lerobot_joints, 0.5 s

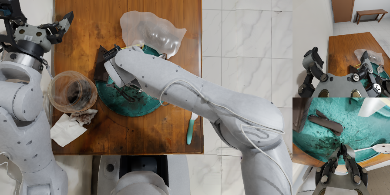R joints -9 -90 -8 -61 -5 31 74, 416 43 28, 0 -1 -100, 56 -83 0, 7. L joints 71 -81 -92 -118 76 -4 -53, 559 250 300, 96 -13 -26, -13 -99 -1, 121. Camera 310 -1 753, 5 0 -100, 0 -100 0
{"right_j1.pos": -8.9, "right_j2.pos": -90.3, "right_j3.pos": -8.4, "right_j4.pos": -60.9, "right_j5.pos": -4.8, "right_j6.pos": 30.8, "right_j7.pos": 74.2, "right_grip.pos": 6, "left_j1.pos": 71.1, "left_j2.pos": -81.2, "left_j3.pos": -92.0, "left_j4.pos": -117.9, "left_j5.pos": 75.6, "left_j6.pos": -4.0, "left_j7.pos": -52.6, "left_grip.pos": 100}

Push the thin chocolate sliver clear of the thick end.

{"right_j1.pos": -4.2, "right_j2.pos": -92.0, "right_j3.pos": -13.7, "right_j4.pos": -56.2, "right_j5.pos": -2.8, "right_j6.pos": 7.3, "right_j7.pos": 73.3, "right_grip.pos": 3, "left_j1.pos": 71.1, "left_j2.pos": -81.2, "left_j3.pos": -92.0, "left_j4.pos": -117.9, "left_j5.pos": 75.6, "left_j6.pos": -4.0, "left_j7.pos": -52.6, "left_grip.pos": 100}
